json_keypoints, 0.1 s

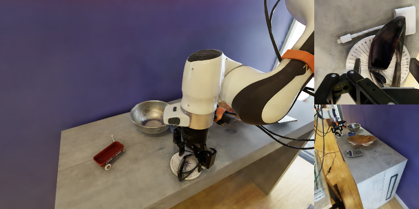R 376 519 20, -3 0 -100, -99 -14 3, 76. Camera 153 773 446, 73 -43 -54, -51 -86 -1
{"arm": {"points": [378.8, 518.6, 139.7, 423.5, 525.6, 18.5, 328.0, 511.7, 21.0]}}

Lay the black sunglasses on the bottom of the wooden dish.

{"arm": {"points": [378.7, 518.2, 138.7, 425.6, 524.2, 18.4, 330.3, 512.0, 19.0]}}
